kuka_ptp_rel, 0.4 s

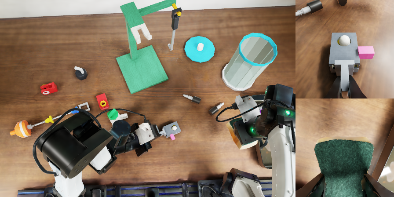R joints -20 61 44 -66 -5 -35, 173 -293 125, 16 4 -99, 28 -96 1, 41. L joints -42 110 12 68 25 15, 196 -27 27, 30 -83 -47, -94 -34 1, 9. Camera -1 5 890, 36 0 -93, -4 -100 -1

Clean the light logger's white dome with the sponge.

R: PTP_REL {A1 -15.87, A2 2.89, A3 2.37, A4 -1.01, A5 -2.13, A6 -11.76}
R: GRIP(35.7)
L: GRIP(0.0)
